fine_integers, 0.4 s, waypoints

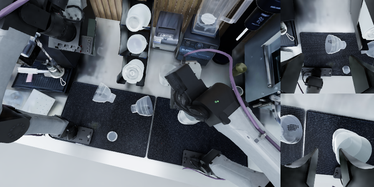R 202 -132 197, 48 3 -87, 17 -98 6, 41. L 277 249 300, 45 -1 -89, 0 -100 1, 87. Camera 17 -15 740, 31 7 -95, 21 -98 0
20210,-13169,19698,30145,2861,7834,4054,27679,24878,30021,30471,71,7319,8700

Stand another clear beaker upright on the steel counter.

17858,-14986,19852,29726,4244,7882,4092,27677,24884,30027,30472,73,7322,8700
